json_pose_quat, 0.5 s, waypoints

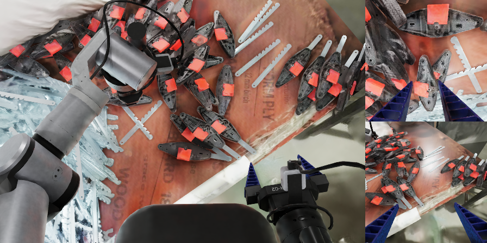R 253 -217 153, 82 12 -55, 14 -99 -1, 103. L 461 115 51, 10 2 -99, -96 -25 -10, 48. Camera 138 -14 1155, 21 -1 -98, -2 -100 0
{"right": {"position": [0.253, -0.217, 0.153], "rotation": [0.036, -0.879, -0.059, -0.471], "gripper": 0.103}, "left": {"position": [0.461, 0.115, 0.051], "rotation": [0.039, -0.791, 0.609, -0.032], "gripper": 0.048}}

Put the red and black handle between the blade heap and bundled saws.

{"left": {"position": [0.461, 0.116, 0.032], "rotation": [0.040, -0.792, 0.608, -0.029], "gripper": 0.000}}
